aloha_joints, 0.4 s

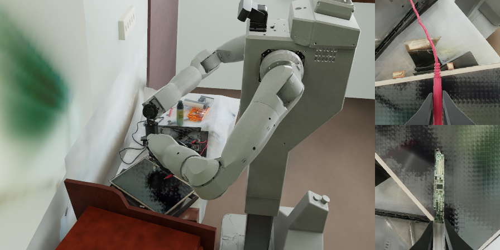R joints -53 -30 80 91 -7 -36 59, 501 58 106, -12 40 -91, 97 23 -3, 12. L joints 53 57 -85 -108 -1 3 69, 395 149 105, -28 -30 -91, -73 68 0, 11. Camera 147 1574 1339, 11 -82 -56, -99 -13 0
[0.927, 1.002, -1.489, -1.882, -0.026, 0.047, 1.196, 0.12, -0.918, -0.530, 1.389, 1.585, -0.124, -0.633, 1.025, 0.13]

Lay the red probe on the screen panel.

[0.874, 1.083, -1.448, -1.909, 0.024, 0.131, 1.118, 0.00, -0.917, -0.415, 1.385, 1.512, -0.133, -0.709, 1.001, 0.00]
